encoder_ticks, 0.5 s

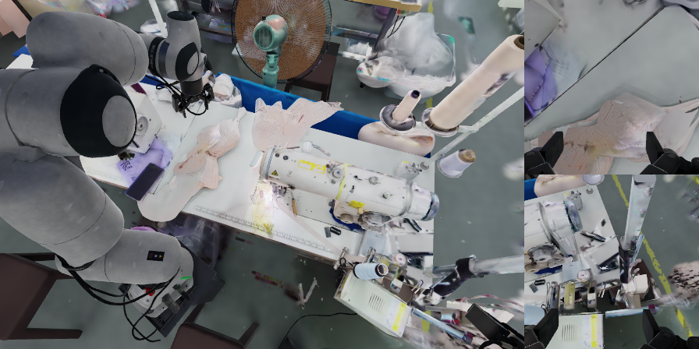R joints -1 -64 -9 -162 -5 126 -6, 349 -354 397, 48 2 -88, 2 -100 -1, 89. L joints 33 13 -4 -119 8 125 -47, 464 597 171, -15 4 -99, 93 -32 -15, 89. Camera 134 23 920, 34 26 -91, 61 -79 0
2042,1316,1944,203,1989,3485,1980,89,2427,2192,2006,693,2143,3472,1511,89

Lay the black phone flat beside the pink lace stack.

2042,1316,1944,203,1989,3485,1980,89,2476,2096,2017,514,2109,3634,1707,89
